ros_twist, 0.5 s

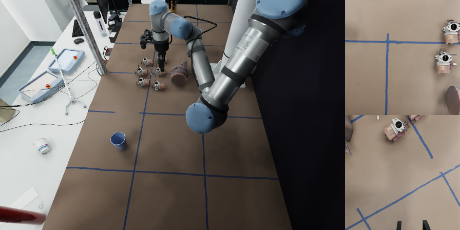R 443 -372 344, 0 -1 -100, 86 -50 0, 32. L 459 313 351, 0 0 -100, 0 -100 0, 78. Camera 364 1093 1017, 3 -56 -83, -100 -4 -1

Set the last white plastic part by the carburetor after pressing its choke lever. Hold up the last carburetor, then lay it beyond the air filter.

finished: true
